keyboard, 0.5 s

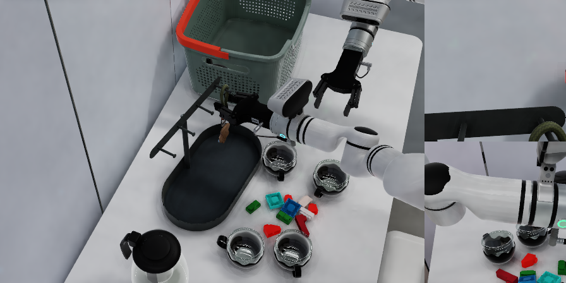R 258 899 848, -41 38 -83, -86 15 49, 58. L 27 910 867, -76 24 60, 62 0 79, 24. Camera 1060, 0 77 64, 100 0 0

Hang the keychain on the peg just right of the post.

L> d7 r15 s6 x24
